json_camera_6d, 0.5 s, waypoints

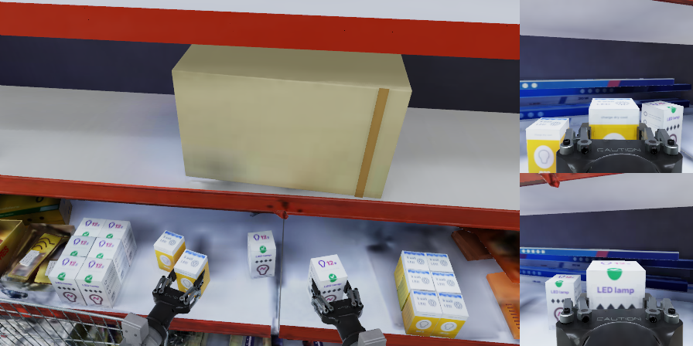R 154 244 927, -22 -54 81, 98 -12 18, 61. L -161 231 958, 35 -54 77, 94 23 -27, 54. Camera 913, 2 -77 -63
{"right": {"position": [0.154, 0.244, 0.927], "rotation": [-0.004, -0.833, -0.554, 0.976, -0.125, 0.181], "gripper": 0.061}, "left": {"position": [-0.161, 0.231, 0.958], "rotation": [0.036, -0.812, -0.583, 0.936, 0.232, -0.266], "gripper": 0.054}}

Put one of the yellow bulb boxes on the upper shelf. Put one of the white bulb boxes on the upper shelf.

{"right": {"position": [0.219, 0.186, 0.840], "rotation": [0.015, -0.769, -0.639, 0.979, -0.119, 0.166], "gripper": 0.055}, "left": {"position": [-0.198, 0.161, 0.853], "rotation": [0.014, -0.770, -0.638, 0.939, 0.229, -0.255], "gripper": 0.049}}
